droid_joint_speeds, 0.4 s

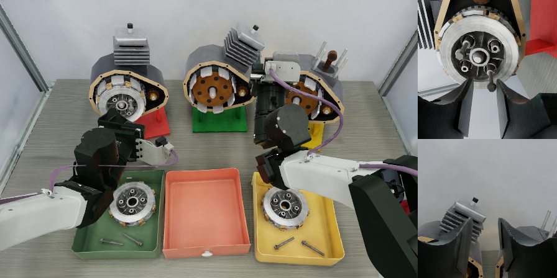R joints 28 115 69 76 28 -17, 529 -124 307, 90 -6 44, -8 -100 3, 32. L joints -20 95 42 40 -15 92, 462 226 173, 97 -7 -23, -22 10 -97, 30. Camera 4 0 709, 60 1 -80, 2 -100 0

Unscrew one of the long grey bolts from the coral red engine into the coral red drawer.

[-0.03, 0.00, 0.04, 0.00, 0.03, -0.02, 0.65, -0.03, 0.01, 0.03, -0.03, -0.10, 0.01, 0.67]
